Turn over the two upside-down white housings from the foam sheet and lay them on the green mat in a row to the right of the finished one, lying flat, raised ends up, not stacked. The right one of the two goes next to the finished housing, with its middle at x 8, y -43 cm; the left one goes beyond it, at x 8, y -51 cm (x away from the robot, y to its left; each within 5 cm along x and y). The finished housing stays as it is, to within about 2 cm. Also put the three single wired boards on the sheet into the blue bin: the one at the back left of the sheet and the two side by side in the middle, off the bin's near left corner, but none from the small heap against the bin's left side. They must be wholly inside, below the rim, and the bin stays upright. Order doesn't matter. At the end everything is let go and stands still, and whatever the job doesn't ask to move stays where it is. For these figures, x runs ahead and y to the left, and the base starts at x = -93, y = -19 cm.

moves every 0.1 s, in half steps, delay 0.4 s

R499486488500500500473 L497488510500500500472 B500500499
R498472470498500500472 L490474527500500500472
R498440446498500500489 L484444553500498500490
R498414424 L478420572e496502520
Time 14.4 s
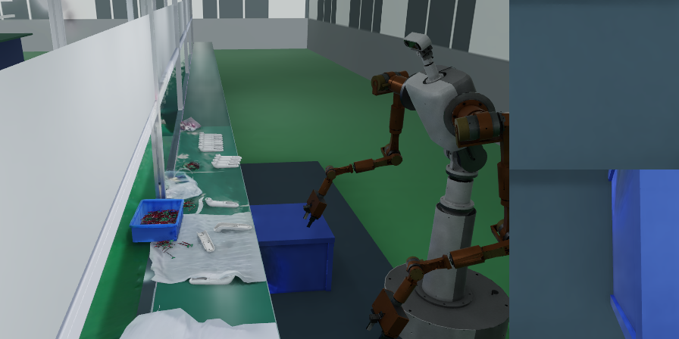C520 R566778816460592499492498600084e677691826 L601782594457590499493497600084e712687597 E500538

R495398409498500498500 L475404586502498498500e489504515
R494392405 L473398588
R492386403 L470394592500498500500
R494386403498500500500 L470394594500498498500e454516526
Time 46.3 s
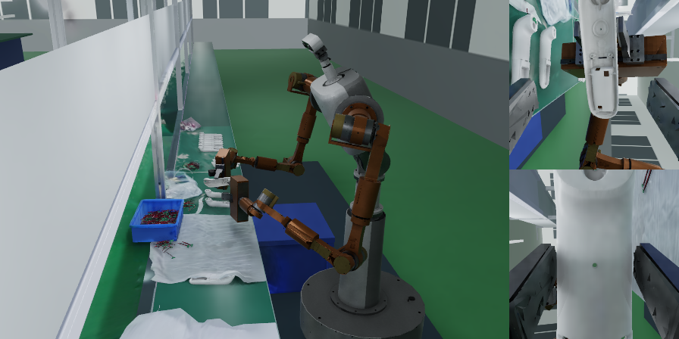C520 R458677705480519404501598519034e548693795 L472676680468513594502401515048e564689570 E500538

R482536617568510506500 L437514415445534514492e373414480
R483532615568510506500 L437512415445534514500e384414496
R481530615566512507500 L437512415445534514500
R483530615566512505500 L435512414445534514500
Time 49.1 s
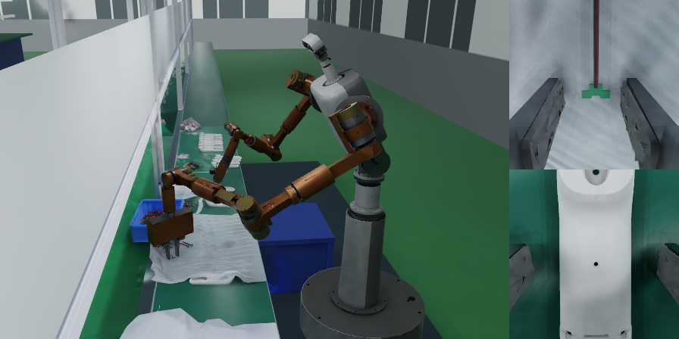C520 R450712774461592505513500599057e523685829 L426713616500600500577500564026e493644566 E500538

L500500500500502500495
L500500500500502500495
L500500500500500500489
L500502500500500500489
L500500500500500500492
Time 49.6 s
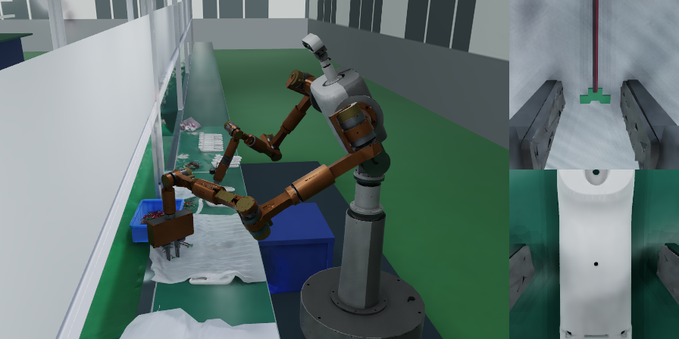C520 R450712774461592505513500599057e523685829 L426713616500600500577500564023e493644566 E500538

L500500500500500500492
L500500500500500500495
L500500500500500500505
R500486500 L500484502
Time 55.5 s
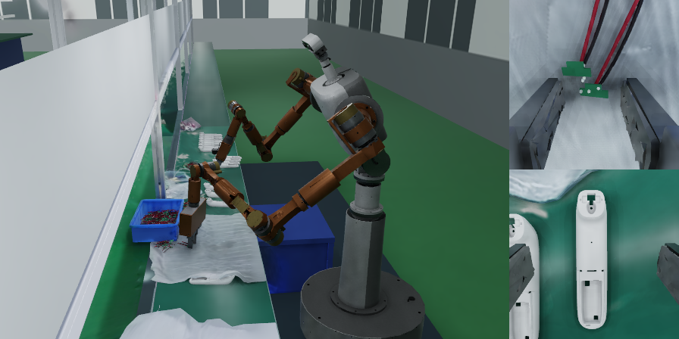C520 R453687774461592505513500599057e512682818 L440713637492600501524501597026e501659575 E500538

L500502500500500500495
L500500500500500500495
L500500498500500500489
L500500500500500500489
L500500500500500500491
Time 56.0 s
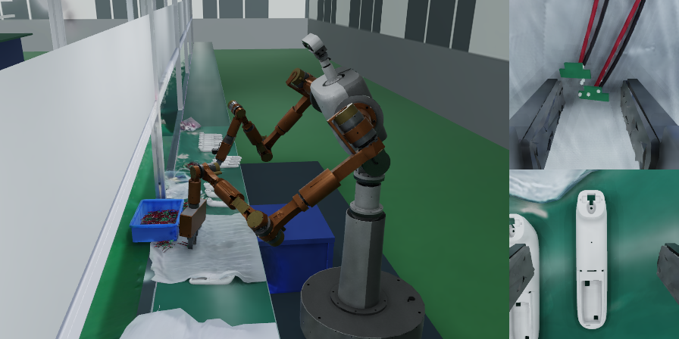C520 R453687774461592505513500599057e512682818 L440713637492600501524501597023e502660575 E500538

L500500500500500500495
L500500500500500500495
L504486496500500500495
L509472493500500500505
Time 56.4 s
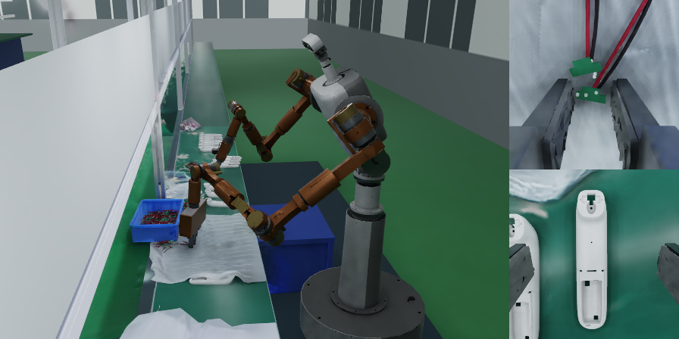C520 R453687774461592505513500599057e512682818 L440713637492600502524500597016e502660575 E500538

L515450487500486504500
L519432483501472510500
L513410485501458516500
L509394489501448518500
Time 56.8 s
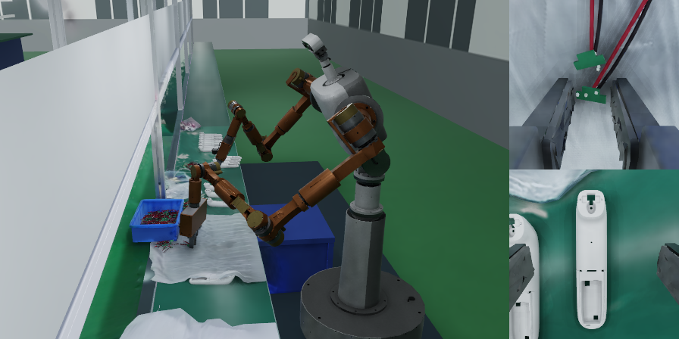C520 R453687774461592505513500599057e512682818 L441712637492600501524501597016e502659575 E500538

L470422520501460514500
L434456547499474510500e464476575
L410480563499482508500e459468589
L402494572501486506500
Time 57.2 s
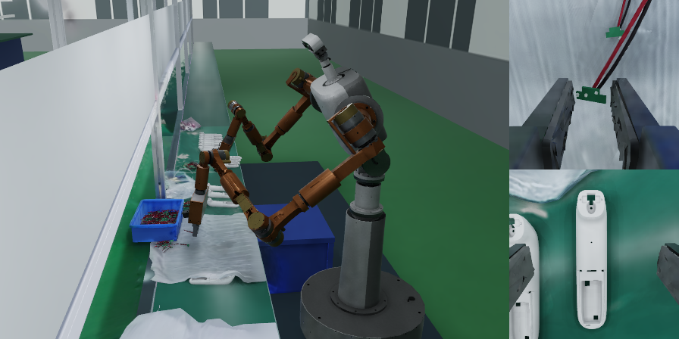C520 R453687774461592505513500599057e512682818 L444696633484599498499502600016e501658574 E500538

L398496572500486504500
L398496574500488504500
L423510556500492504500
L451524540500494504500
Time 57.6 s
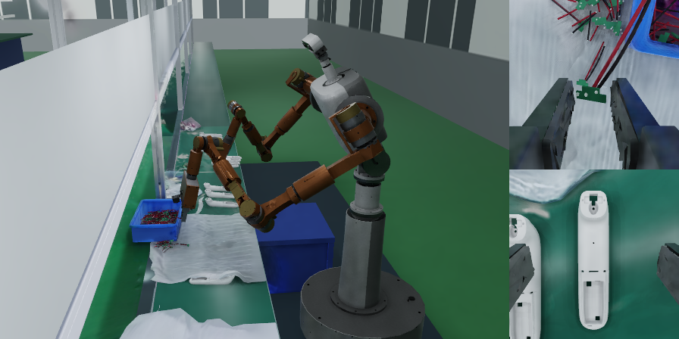C520 R453687773461592505513500599057e511682818 L427688643477597493477501597016e493652590 E500538

L474544522
L487556509
L496550504
L500544502
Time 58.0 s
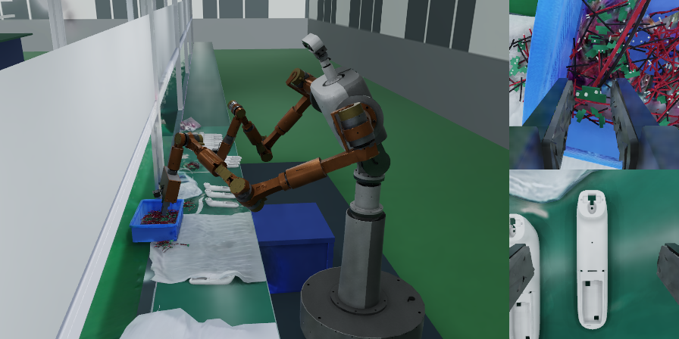C520 R453687774461592505513500599057e512682818 L410691656475597491470501596016e488644604 E500538

L502522502
L502506500
hold
hold
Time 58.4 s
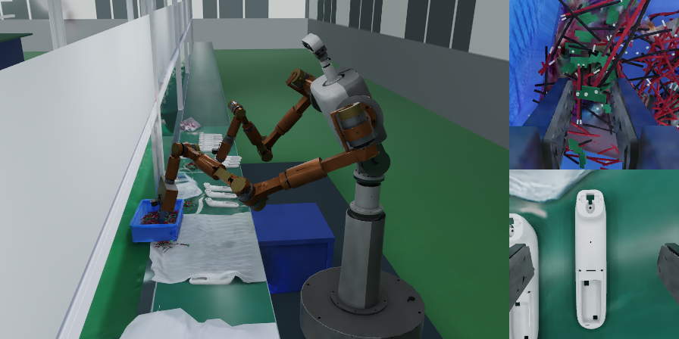C520 R453687774461592505513500599057e512682818 L408700657475596491470501595016e489645608 E500538

hold
L500500500500498500514
L500500500500498500510
hold
hold
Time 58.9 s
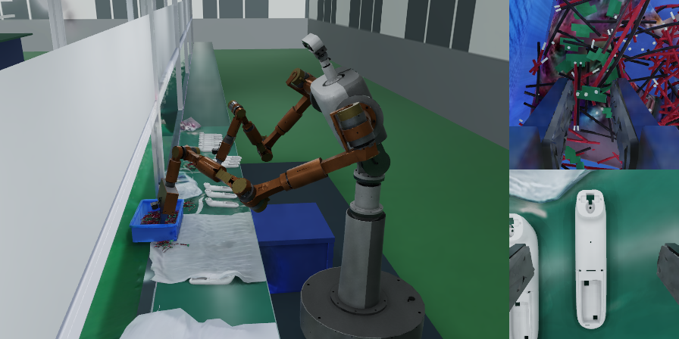C520 R453687774461592505513500599057e512682818 L408702657475596491470501595016e489646608 E500538

hold
hold
hold
L500482500
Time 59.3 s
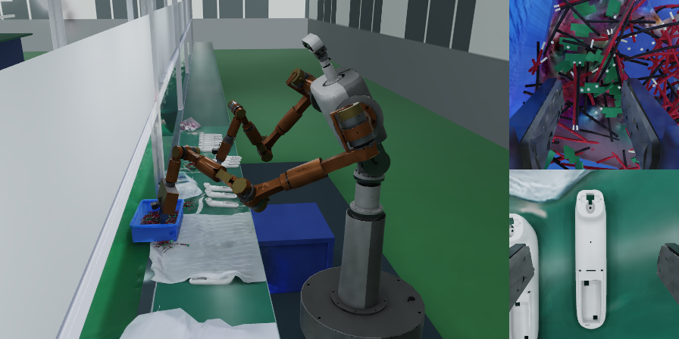C520 R453687774461592505513500599057e512682818 L408702657475596491470501595026e489646608 E500538

L500464500
L513442489502510498500
L528426478500516496500
L560454449501534492500
L590486429501550490500
L597518417499552488500
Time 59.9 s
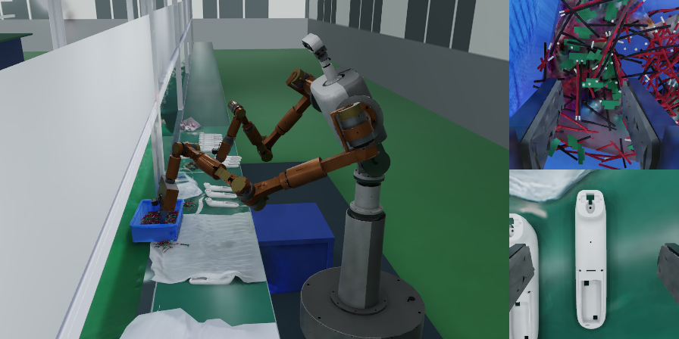C520 R453687774461592505513500599057e512682818 L410695657476597492473501596026e489645604 E500538

L592528425499550488500
L564566447501538490500e551552436
L539598465501526492500e553554462
L526584482500516494500
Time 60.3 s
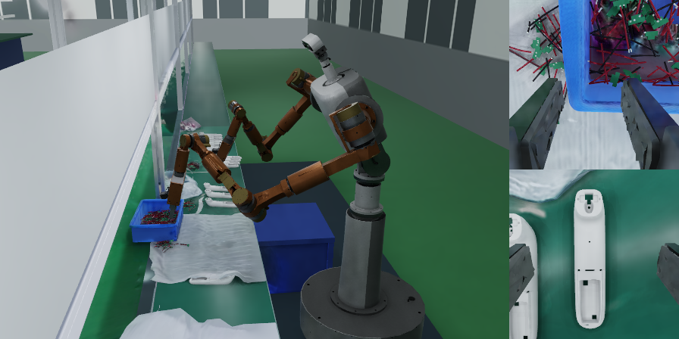C520 R453687774461592505513500599057e512682818 L426689645480598500505501600026e492650589 E500538

L517556489500508496500
L506526497
L502506498
L500500500
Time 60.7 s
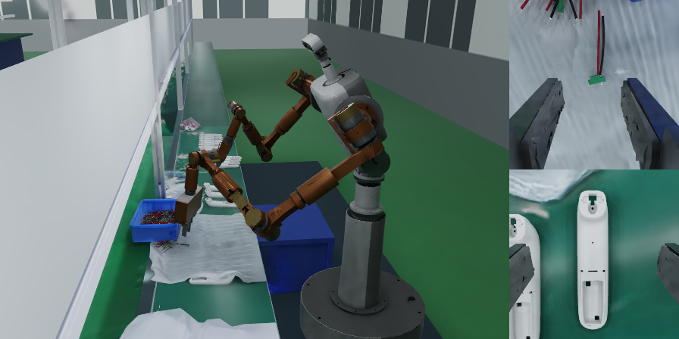C520 R453687774461592505513500599057e512682818 L436702637487599504525500597026e500658577 E500538

hold
L500504502500492500500
L500508504500484500500
L497516510498472500500
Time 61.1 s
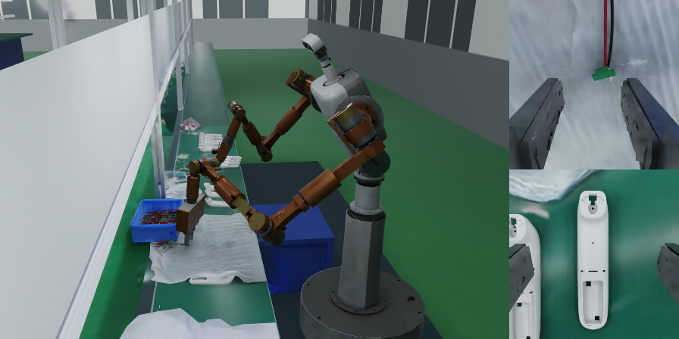C520 R453687774461592505513500599057e511682818 L437707636488599504527499596026e503661576 E500538

L495520512498462500500
L497518510500474500500
L500516504500488500500
L500516502
L500516502
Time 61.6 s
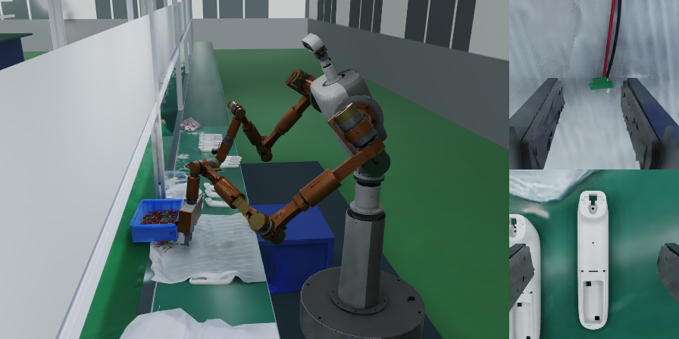C520 R453687774461592505513500599057e511682818 L436709637487599501511500599026e503662578 E500538

L502510500
hold
hold
hold
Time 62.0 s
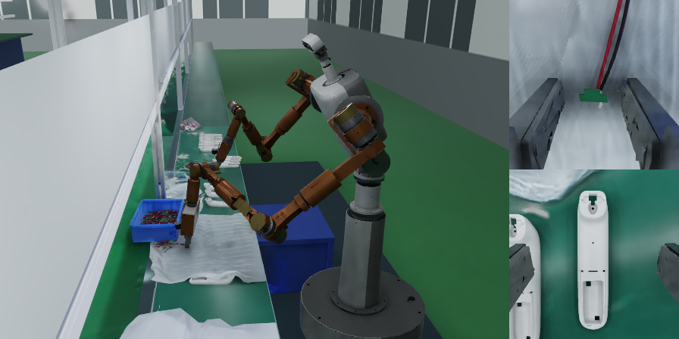C520 R453687774461592505513500599057e511682818 L436712637487599500502501600026e504663581 E500538

hold
L500500500500500500495
L500500500500500500495
L500500500500500500489
L500502500500500500489
L500502500500500500491
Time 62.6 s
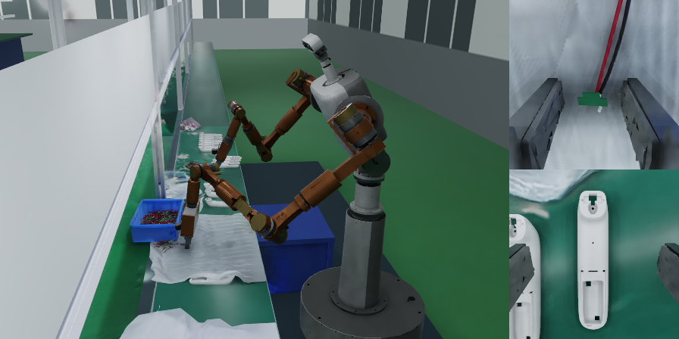C520 R453687774461592505513500599057e511682818 L436713638487599500502500600025e504664581 E500538

L500500500500500500492
L500500500500500500495
L500500500500500500495
L508488497500500500505
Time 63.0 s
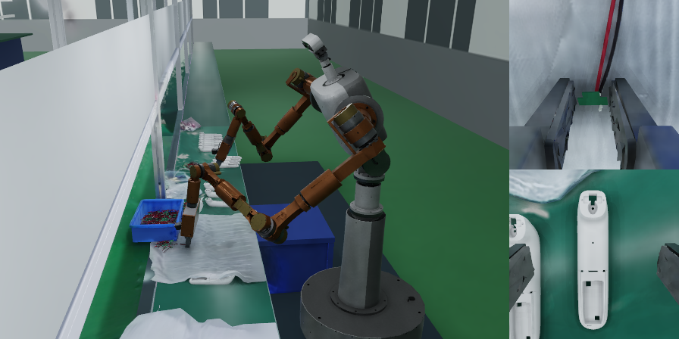C520 R453687774461592505513500599057e511682818 L436713638487599500502500600015e504664581 E500538

L516474495
L531454488500496504500
L541438485499492510500
L539416485499486514500
